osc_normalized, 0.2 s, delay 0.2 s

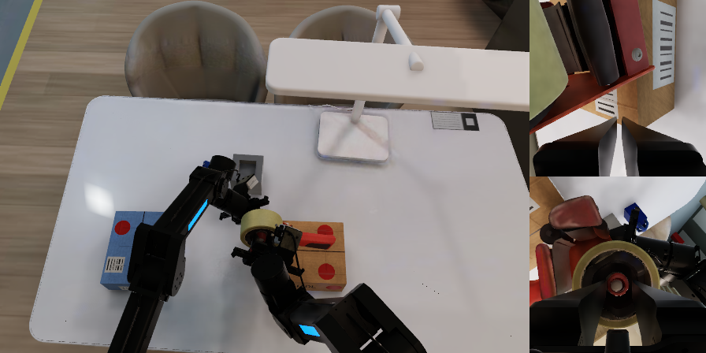R 399 -3 213, 84 24 -49, 9 83 55, 24. L 493 -6 104, -10 -70 -71, 7 70 -71, 0. Camera 67 -26 1104, 49 2 -87, 3 -100 -1

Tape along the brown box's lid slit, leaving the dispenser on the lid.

[-0.005, 0.001, -0.015, -0.002, -0.012, 0.000, 0.99, 0.000, 0.000, -0.003, 0.000, 0.000, 0.000, 1.00]
